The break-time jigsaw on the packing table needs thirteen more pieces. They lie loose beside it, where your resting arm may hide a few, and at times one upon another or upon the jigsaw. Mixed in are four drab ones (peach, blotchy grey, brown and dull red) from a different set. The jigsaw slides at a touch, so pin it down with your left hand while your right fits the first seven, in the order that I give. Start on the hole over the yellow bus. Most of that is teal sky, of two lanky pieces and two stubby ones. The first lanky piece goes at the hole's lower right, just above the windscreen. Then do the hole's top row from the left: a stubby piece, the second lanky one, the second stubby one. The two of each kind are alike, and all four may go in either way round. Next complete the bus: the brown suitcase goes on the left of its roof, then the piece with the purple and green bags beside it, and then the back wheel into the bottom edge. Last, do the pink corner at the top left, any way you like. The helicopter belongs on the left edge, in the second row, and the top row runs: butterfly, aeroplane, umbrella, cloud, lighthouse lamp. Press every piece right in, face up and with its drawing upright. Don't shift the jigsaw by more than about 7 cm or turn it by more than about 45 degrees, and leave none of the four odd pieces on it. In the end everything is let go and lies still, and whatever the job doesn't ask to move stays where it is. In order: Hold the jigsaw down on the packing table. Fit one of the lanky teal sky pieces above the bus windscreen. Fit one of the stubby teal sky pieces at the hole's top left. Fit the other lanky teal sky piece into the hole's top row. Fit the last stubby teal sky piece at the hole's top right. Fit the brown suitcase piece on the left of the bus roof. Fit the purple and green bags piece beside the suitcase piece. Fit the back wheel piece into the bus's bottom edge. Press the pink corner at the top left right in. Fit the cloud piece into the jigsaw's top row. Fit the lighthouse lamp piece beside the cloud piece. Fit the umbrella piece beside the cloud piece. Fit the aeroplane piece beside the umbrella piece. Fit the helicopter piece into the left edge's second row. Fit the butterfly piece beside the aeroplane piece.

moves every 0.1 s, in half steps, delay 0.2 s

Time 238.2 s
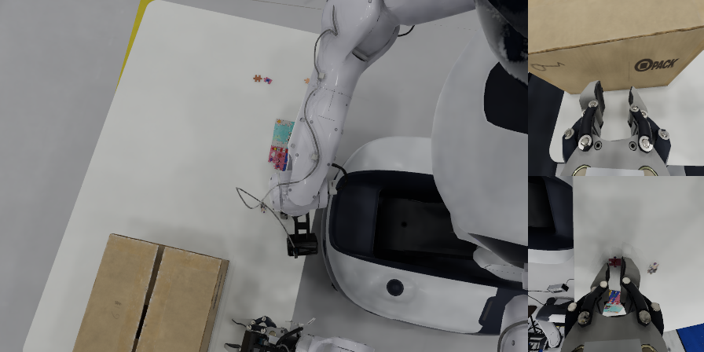C577 R516742286501600501400501492017e541646352 L481714217410539520526512596041e574634163

R502492500
R502484502
R498478500
R494476503
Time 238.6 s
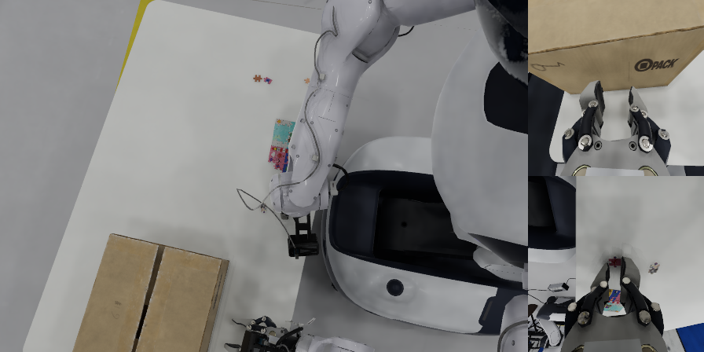C577 R517740286502600501400502492017e541646352 L481714217410539520526512596041e574634163

R494484503
R496494503
R496498503
R496498503
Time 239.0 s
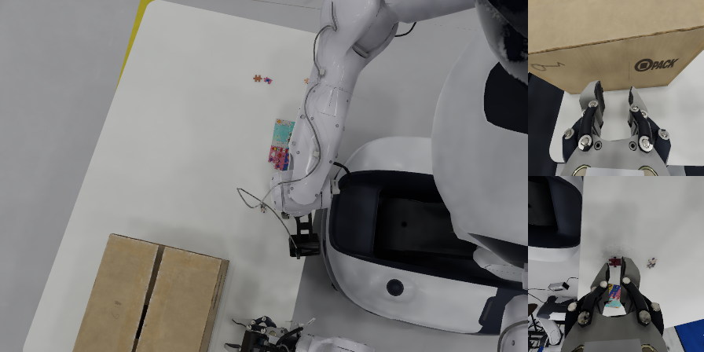C577 R517738286502600501400502492017e540645353 L481714217410539520526512596041e574634163

R496498503
R496498503
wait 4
R494496515500504500500
R489490530500508500500
R469492574500520500500
